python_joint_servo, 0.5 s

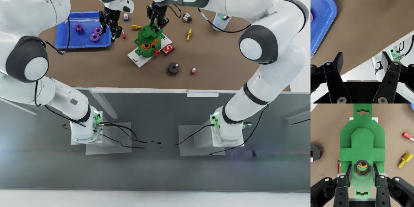R joints 33 8 6 -109 16 116 -99, 412 15 168, -18 18 -97, 73 68 0, 40. L joints -31 -14 -5 -127 6 91 15, 332 246 192, -28 31 -91, -74 -67 0, 68. Camera -281 14 1001, 31 -1 -95, 1 -100 1
right.servo_j([0.579, 0.135, 0.108, -1.906, 0.274, 2.026, -1.735])
right.gripper.move(0.040)
left.servo_j([-0.542, -0.239, -0.091, -2.214, 0.107, 1.584, 0.256])
left.gripper.move(0.068)

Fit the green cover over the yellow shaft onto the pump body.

right.servo_j([0.578, 0.159, 0.109, -1.900, 0.281, 2.039, -1.740])
right.gripper.move(0.001)
